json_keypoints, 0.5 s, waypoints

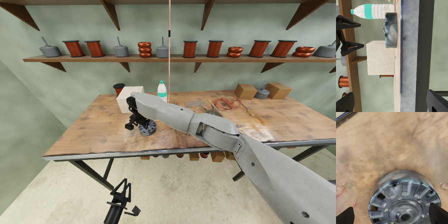R 613 239 131, 1 0 -100, 42 91 0, 73. L 315 274 25, 98 -17 -1, -1 1 -100, 71. Base. Camera 155 62 638, 77 0 -64, 0 -100 0
{"right": {"points": [611.3, 239.0, 251.0, 592.9, 196.7, 130.8, 632.4, 281.1, 131.2]}, "left": {"points": [197.0, 294.5, 26.5, 314.8, 274.0, -19.8, 315.5, 273.2, 70.8]}, "base": [0.0, 0.0, 0.000]}

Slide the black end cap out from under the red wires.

{"right": {"points": [611.2, 239.0, 251.0, 592.8, 196.7, 130.8, 632.4, 281.2, 131.3]}, "left": {"points": [197.0, 294.6, 26.5, 314.8, 274.1, -19.6, 315.5, 273.1, 70.5]}, "base": [24.6, -4.8, 0.000]}
